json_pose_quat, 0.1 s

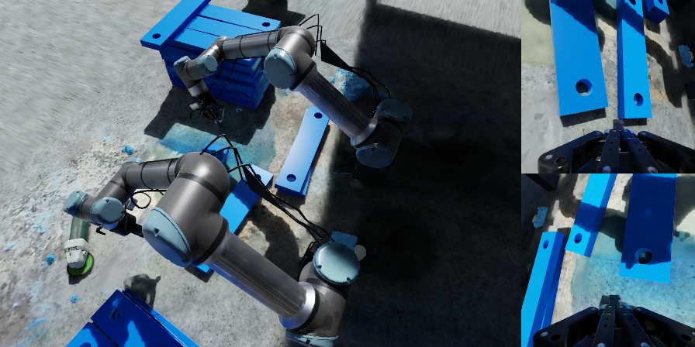R 666 -172 135, -55 8 -83, 82 25 -52, 0. L 593 405 132, -50 -23 -83, -86 5 51, 0. Camera 57 624 1212, 25 -49 -83, -89 -46 0
{"right": {"position": [0.666, -0.172, 0.135], "rotation": [0.251, -0.595, -0.749, 0.146], "gripper": 0.000}, "left": {"position": [0.593, 0.405, 0.132], "rotation": [0.270, 0.680, -0.673, -0.103], "gripper": 0.000}}

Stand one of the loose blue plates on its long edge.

{"right": {"position": [0.685, -0.159, 0.066], "rotation": [0.306, -0.645, -0.682, 0.158]}, "left": {"position": [0.606, 0.410, 0.069], "rotation": [0.323, 0.731, -0.590, -0.114]}}
